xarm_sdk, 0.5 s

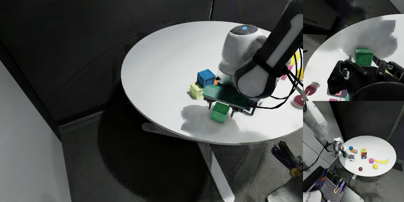R 518 130 33, 0 0 -100, 83 55 0, 83. Camera 149 559 649, 65 -25 -72, -43 -90 -7
arm.set_servo_cartesian([518.1, 129.7, 33.2, -180.0, -0.1, 123.7])
arm.set_gripper_position(796)

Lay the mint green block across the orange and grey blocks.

arm.set_servo_cartesian([519.8, 130.6, 32.3, -179.9, 0.1, 123.4])
arm.set_gripper_position(789)
